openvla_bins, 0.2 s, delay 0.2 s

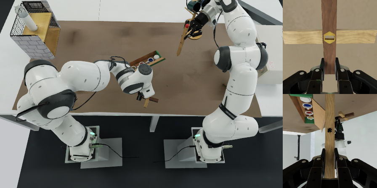R 269 -359 1075, -71 70 11, 64 70 -32, 18. L -4 10 1156, -7 38 92, -30 87 -38, 21. Camera 1079, 0 -40 -92

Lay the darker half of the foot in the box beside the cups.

128 128 128 128 128 128 1 128 128 128 128 128 128 1
